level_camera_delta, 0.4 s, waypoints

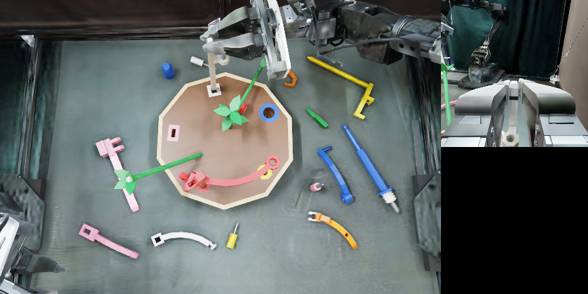R -24 474 270, -98 -6 -20, -20 -2 98, 9. L -243 506 -80, 46 87 -19, 36 1 93, 24. Camera 718, -1 98 22, 100 1 0

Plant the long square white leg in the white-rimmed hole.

R500509501500500500491 L500500500500500500501
